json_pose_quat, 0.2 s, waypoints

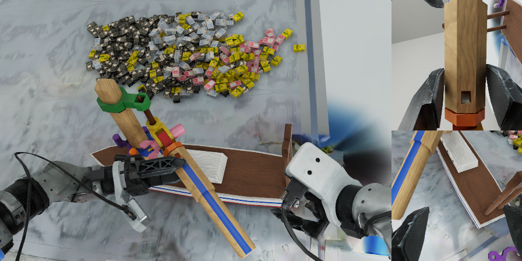R 257 -182 169, 42 70 -58, 87 -50 2, 70. L 300 -8 151, 25 -97 -7, 18 11 -98, 36. Camera 0 -198 717, 53 25 -81, 14 -97 -21
{"right": {"position": [0.257, -0.182, 0.169], "rotation": [0.220, -0.767, -0.448, -0.403], "gripper": 0.070}, "left": {"position": [0.300, -0.008, 0.151], "rotation": [0.154, -0.015, 0.730, -0.666], "gripper": 0.036}}

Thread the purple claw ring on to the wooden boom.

{"right": {"position": [0.245, -0.200, 0.158], "rotation": [0.170, -0.751, -0.523, -0.365], "gripper": 0.071}, "left": {"gripper": 0.000}}
